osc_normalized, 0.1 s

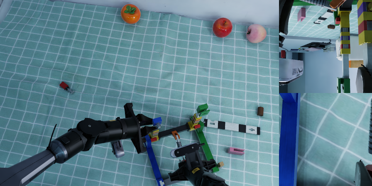R 209 -113 59, 44 21 -87, 44 -90 1, 16. L 274 2 192, 39 -77 -50, 90 43 3, 12. Camera -5 3 1022, 41 6 -91, 15 -99 0

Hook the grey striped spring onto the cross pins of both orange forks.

[0.000, 0.000, -0.007, 0.010, -0.020, 0.001, 1.00, 0.000, 0.000, 0.000, 0.000, 0.000, 0.000, 1.00]
